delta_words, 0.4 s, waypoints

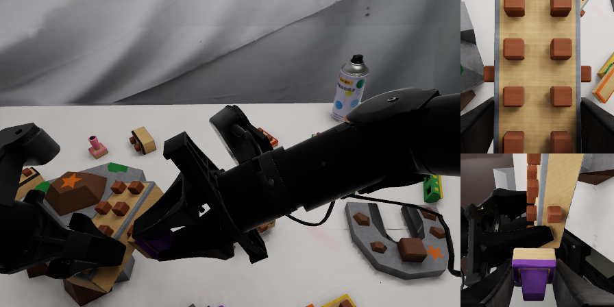R -80 252 161, -91 39 -17, 40 91 -6, 31. L -167 296 175, 46 84 28, 87 -36 -35, 63. Camera 471, -3 68 73, 100 5 0

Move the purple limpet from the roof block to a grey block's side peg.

R right 6 down 2 away 1 tipaway 1 cw 1 tipright 1 close 12 L down 1 near 1 tipnear 1 tipright 1 close 11
